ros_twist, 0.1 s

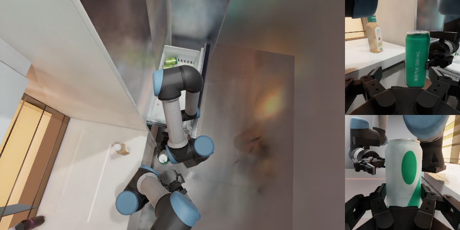R 92 -34 803, -68 73 5, 73 68 0, 60. L -5 8 829, 99 -3 -16, -3 -100 -1, 85. Camera -15 -25 2083, 24 -17 -96, -58 -81 0

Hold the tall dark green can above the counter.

right_twist: {linear: {x: -0.017, y: 0.016, z: 0.003}, angular: {x: 0.00, y: 0.00, z: 0.00}}
right_gripper: {position: 0.020}
left_twist: {linear: {x: 0.007, y: -0.041, z: 0.064}, angular: {x: -0.05, y: -0.01, z: -0.22}}
left_gripper: {position: 0.085}
